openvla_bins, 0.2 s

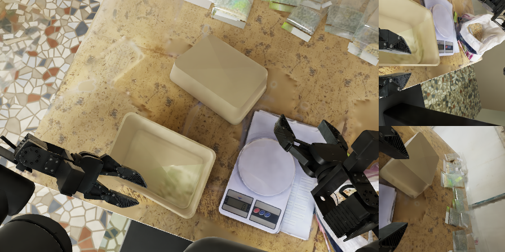R 254 -24 705, -15 -71 69, 94 10 32, 108. L -119 154 708, 77 44 46, -45 89 -9, 38. Camera 845, 0 -25 -97

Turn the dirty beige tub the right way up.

117 124 131 131 124 127 255 129 122 126 123 128 123 140
